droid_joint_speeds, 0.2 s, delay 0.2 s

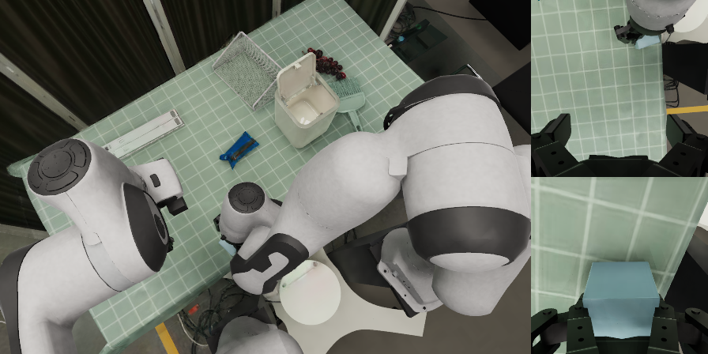R joints 33 22 24 -145 25 173 56, 250 165 27, -8 24 -97, -95 -32 0, 38. L joints 0 -40 1 -154 1 112 46, 322 259 304, -4 0 -100, -100 0 4, 85. Camera 141 113 964, 24 -12 -96, -47 -89 0

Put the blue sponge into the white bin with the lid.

[-0.17, -0.48, 0.09, -0.17, 0.21, -0.26, 0.13, 1.00, 0.00, 0.00, 0.00, 0.00, 0.00, 0.00, 0.00, 0.00]
